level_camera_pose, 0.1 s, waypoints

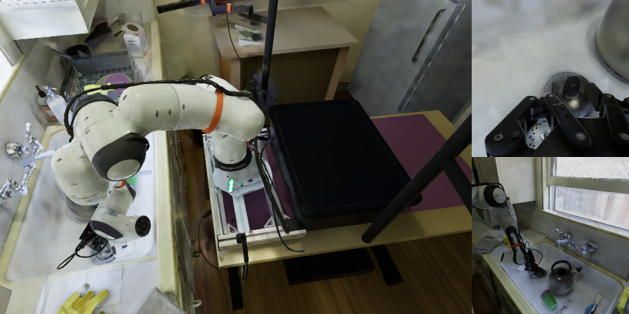R -571 1032 466, -77 61 17, 22 1 97, 46. Camera 1058, 0 76 65, 100 0 0
R357758367423561517522501597046

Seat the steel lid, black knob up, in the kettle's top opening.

R358758366424562518522500598003
